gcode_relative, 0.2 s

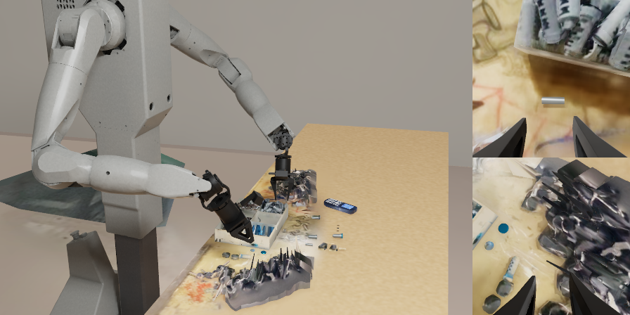R 561 -265 109, 45 34 -82, 60 -80 0, 29. L 525 179 45, 9 -32 -94, -97 -26 -1, 40. Base. Camera 1058 -1595 874, -35 87 -34, 93 37 0

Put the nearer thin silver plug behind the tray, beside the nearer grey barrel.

T2 G91 G1 X-2.0 Y-0.5 Z-2.5 A0.1 B0.1 C0.2 S40.6
